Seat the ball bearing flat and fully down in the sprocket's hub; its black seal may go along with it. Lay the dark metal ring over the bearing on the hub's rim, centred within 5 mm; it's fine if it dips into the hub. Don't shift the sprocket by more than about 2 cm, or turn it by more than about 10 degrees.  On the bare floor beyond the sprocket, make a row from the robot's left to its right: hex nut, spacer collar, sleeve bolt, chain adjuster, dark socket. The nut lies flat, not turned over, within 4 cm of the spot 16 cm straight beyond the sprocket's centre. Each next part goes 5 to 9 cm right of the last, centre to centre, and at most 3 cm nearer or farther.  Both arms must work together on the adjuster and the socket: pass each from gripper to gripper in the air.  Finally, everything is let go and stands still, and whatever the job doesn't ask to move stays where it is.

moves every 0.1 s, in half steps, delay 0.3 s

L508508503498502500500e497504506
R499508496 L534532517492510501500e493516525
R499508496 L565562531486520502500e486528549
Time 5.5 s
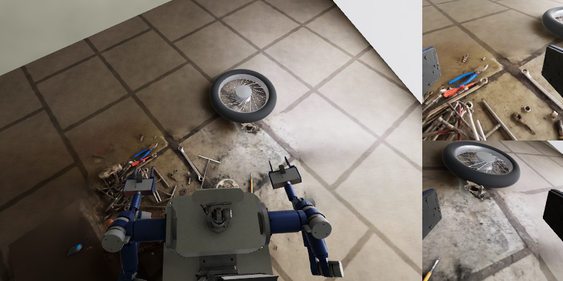C560 R596811394494537593595473517087e620793253 L401812380497538593600499504087e406795237

R500506498 L592584538479530503500e479536570
R500504498 L616598538473542508500e474540589
R500504498 L631606529470552512500e470538607
R500506498 L633604518470560516500e466530617
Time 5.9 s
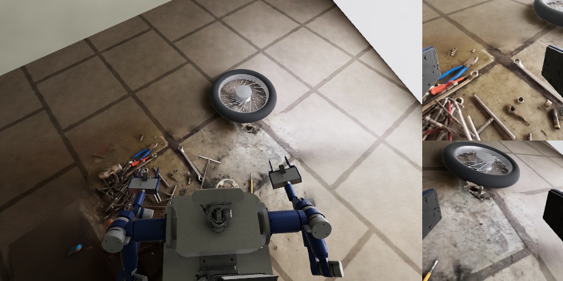C560 R596811394494537593595473517087e620793253 L411822384506546589600501493087e404798244

R498506498 L623598502469564520500e463522626
R498504498 L603588487471568524500e465510629
R500504498 L574576473472568527500e467500625
R500506498 L544560470475564525500e469490615
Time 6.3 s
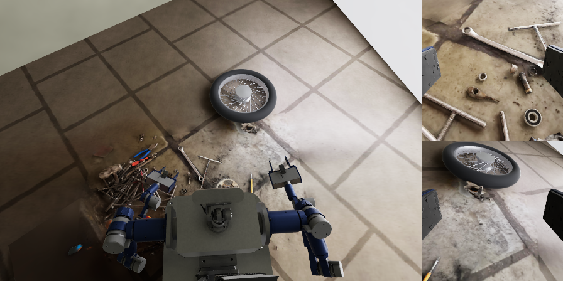C560 R596811394494537593595473517087e620793253 L438846387532567567588506452087e398805266

R500506498 L518544468477558521500e472482603
R500504498 L502528472482546518500e475480583
R498504498 L493516479486534512500e482482560
R498506498 L493506491493520507500e491488535
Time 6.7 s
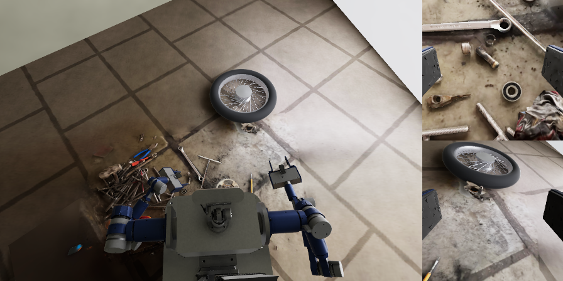C560 R596811394494537593595473517087e620793253 L452862380543585531552505415087e391805290

R500506498 L498500500497506504500e496496516
R500504498
R500504498
R500506498
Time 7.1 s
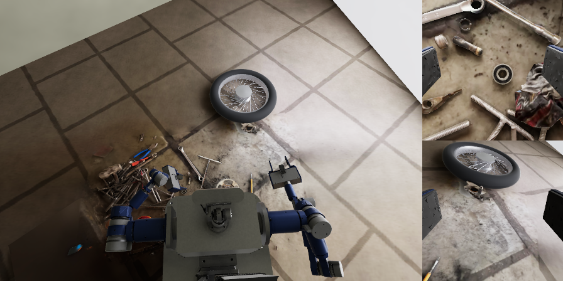C560 R596811394494537593595473517087e620793253 L452866376541590514532500405087e388802302

R498506498
R498506498
R500504498
R500504498
R500506498
R500506498
R498504498
R498504498
R500506498
R500506498
R500506498
R500504498
R498504498
hold
R500504498
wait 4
R496508501e501502504
R488524513494496503500e503510521
R473544525487490504500e505520541
R455560534485484506500e508526560
R438572540481478508500e512528576
